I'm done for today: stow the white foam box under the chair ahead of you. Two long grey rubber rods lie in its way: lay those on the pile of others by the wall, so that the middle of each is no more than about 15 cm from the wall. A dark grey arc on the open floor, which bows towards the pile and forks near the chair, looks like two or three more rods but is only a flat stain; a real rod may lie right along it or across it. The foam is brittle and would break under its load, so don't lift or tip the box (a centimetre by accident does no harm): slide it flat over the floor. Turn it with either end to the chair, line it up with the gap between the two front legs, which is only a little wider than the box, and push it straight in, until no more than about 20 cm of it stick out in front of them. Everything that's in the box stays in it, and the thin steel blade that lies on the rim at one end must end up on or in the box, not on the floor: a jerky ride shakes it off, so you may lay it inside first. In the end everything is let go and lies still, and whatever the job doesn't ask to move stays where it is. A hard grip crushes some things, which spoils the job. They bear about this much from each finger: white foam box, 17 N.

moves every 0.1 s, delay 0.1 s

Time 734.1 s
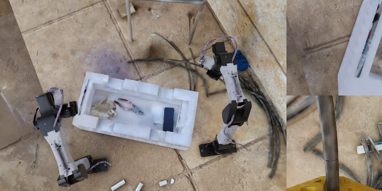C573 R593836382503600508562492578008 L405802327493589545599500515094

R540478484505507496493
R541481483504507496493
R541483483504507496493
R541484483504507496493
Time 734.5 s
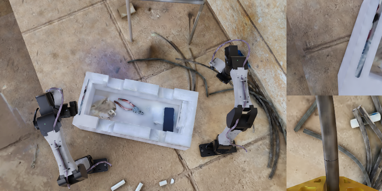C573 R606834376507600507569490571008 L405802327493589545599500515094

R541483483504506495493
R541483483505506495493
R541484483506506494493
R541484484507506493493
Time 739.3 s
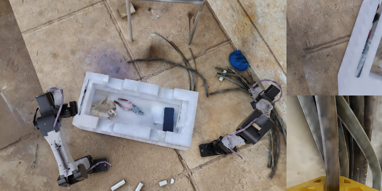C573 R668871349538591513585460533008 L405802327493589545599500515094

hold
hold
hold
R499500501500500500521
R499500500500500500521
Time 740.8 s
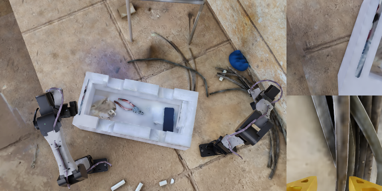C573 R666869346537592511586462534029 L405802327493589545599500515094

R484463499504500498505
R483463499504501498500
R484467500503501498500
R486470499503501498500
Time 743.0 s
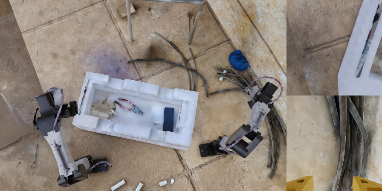C573 R656850346538591514585459535035 L405802327493589545599500515094

R474495564502484508500
R462497574502482510500
R448499582502479512500
R434501585502477514500
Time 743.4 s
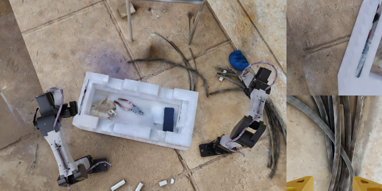C573 R646846367530593521578463550035 L405802327493589545599500515094

R419505584501476515500
R406509578499476516500
R394513569498476516500
R387518558496476516500
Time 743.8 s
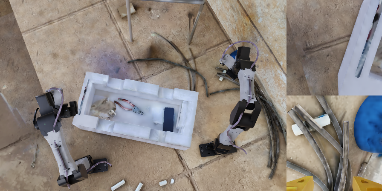C573 R618846394512595527564472571035 L405802327493589545599500515094

R384521544495477515500
R385523530494479515500
R392525517493481513500
R403524507493483512500
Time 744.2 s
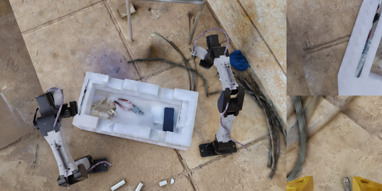C573 R579850408493597523545482588035 L405802327493589545599500515094

R419524501494486510500
R438522497494490508500
R460518496495494506500
R480514498495498505500
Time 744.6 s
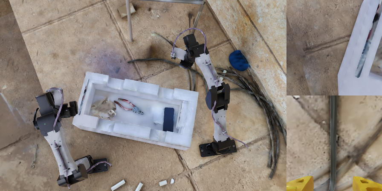C573 R553854408483597518531488594035 L405802327493589545599500515094

R493512500496499504500
R497512502497500503500
R498513501497500502500
R498513501497500502500
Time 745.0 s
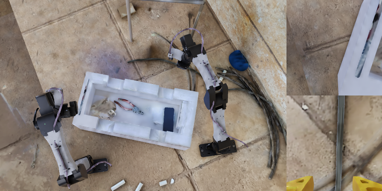C573 R550854407481597517530490595035 L405802327493589545599500515094

R498513501497500502500
R499512501497500502500
R499507502
R499502502
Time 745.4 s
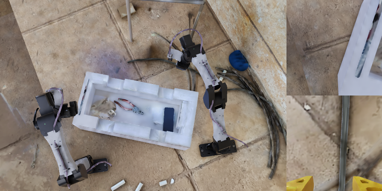C573 R550857406480597513530493595035 L405802327493589545599500515094

R500498502
R501498501
R501498501
R501498501
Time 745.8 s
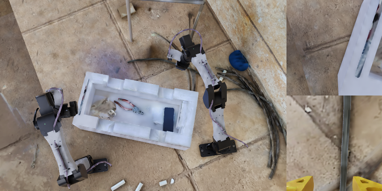C573 R549858407479597513530494595035 L405802327493589545599500515094

R501498501
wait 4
R501503502
R500507504
R499515508
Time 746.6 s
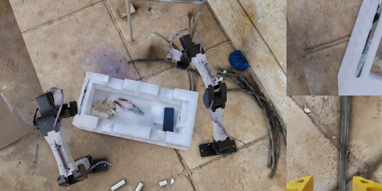C573 R549857407479597514530493595035 L405802327493589545599500515094

R497525512500500500500
R498533511
R498533508
R499528505
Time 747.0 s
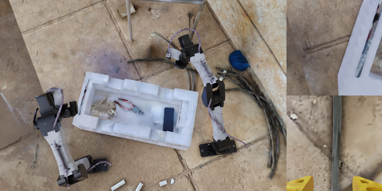C573 R548864411478596515530492595035 L405802327493589545599500515094

R500523502
R500520500
R501520497498500500500
R503523493496500499500
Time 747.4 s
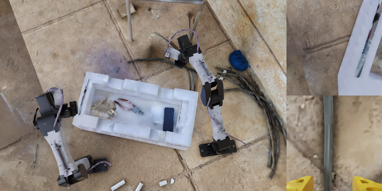C573 R547868414477596518530489595035 L405802327493589545599500515094

R503522491495500499500
R503521492496500499500
R503523492496500499500
R503523490495500499500
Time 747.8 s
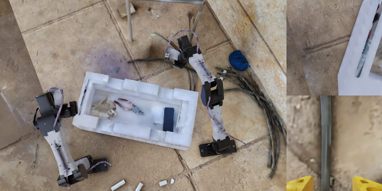C573 R547870414477596518530489595035 L405802327493589545599500515094

R503520491495499499500
R503518491495499499500
R503518491496500499500
R503517492496500499500
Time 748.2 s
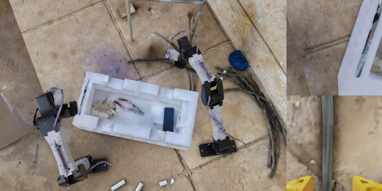C573 R547872414477596518531490595035 L405802327493589545599500515094

R503515491495499498500
R503513491496499498500
R502512492496499499500
R502510494497500499500
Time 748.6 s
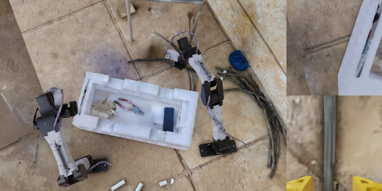C573 R547874413477596517530491595035 L405802327493589545599500515094

R501508495
R501506496
R501504498
hold
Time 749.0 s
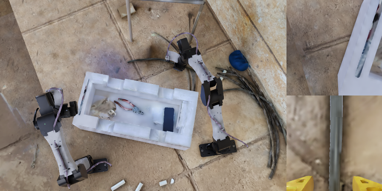C573 R548876412478596515530493595035 L405802327493589545599500515094

hold
hold
R500500500500500500466
R500500500500500500466
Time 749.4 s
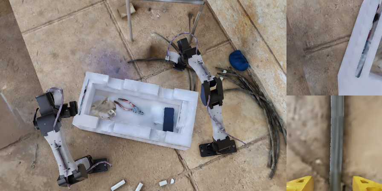C573 R548876412478596514530493595024 L405802327493589545599500515094

R500500500500500500488
R500500500500500500494
R499500500500500500494
R500500500500500500494
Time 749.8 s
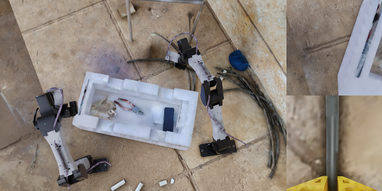C573 R548876412478596514530493595007 L405802327493589545599500515094

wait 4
R500497499
R500494498
R501485496
R502477494
R503464492
R504451491
R503438494505500502494
R502427499509500503494
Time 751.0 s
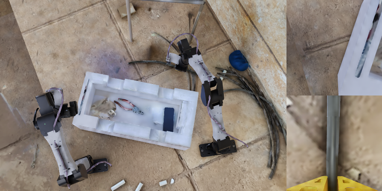C573 R550875407480598507530499595007 L405802327493589545599500515094

R504422501511501503494
R507421500512502504494
R514427498511503503494
R520433494510505502494
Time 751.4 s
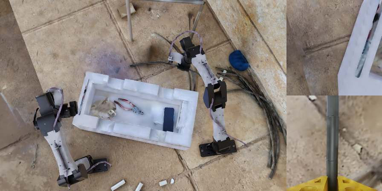C573 R552861404480598508531499595007 L405802327493589545599500515094

R527443489508506502494
R532451484507507501494
R535456481506508500494
R535457482507509500494
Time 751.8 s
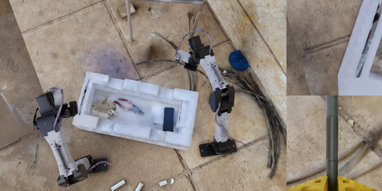C573 R560850400480597512536496593007 L405802327493589545599500515094

R535458483508509500494
R536459483508509499494
R538463482508510499494
R538467481509510498494
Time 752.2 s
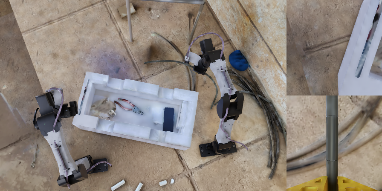C573 R572844393481597514545496589007 L405802327493589545599500515094

R539471480509510498494
R540474480508510497494
R540477480508510497494
R541479480508510496494
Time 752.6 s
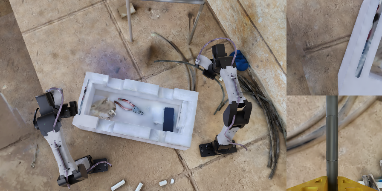C573 R584840386483597519554493584007 L405802327493589545599500515094

R540481479508509496494
R540481479508509496494
R540482479508508495494
R540483479508508495494
